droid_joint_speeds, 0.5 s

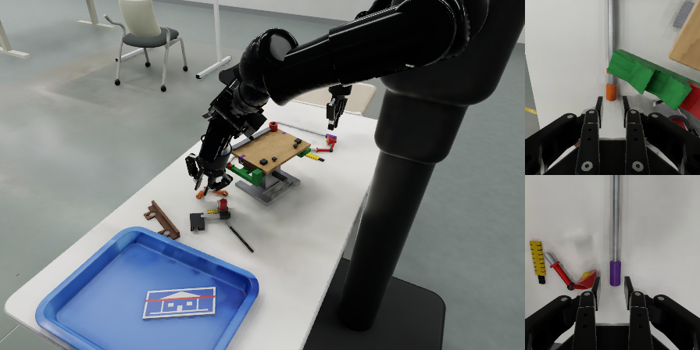R joints 53 -38 -18 69 -49 27 -12, 290 -283 54, -1 19 -98, -1 -98 -19, 32. L joints -63 3 22 -42 -44 29 16, 469 217 41, 36 4 -93, -93 -13 -36, 26. Camera -76 807 677, 41 -69 -60, -86 -52 1

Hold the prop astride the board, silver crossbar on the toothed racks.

[-0.04, 0.07, 0.00, -0.09, -0.01, -0.01, 0.03, 0.65, 0.06, -0.09, 0.02, 0.21, 0.02, -0.09, 0.06, 0.69]
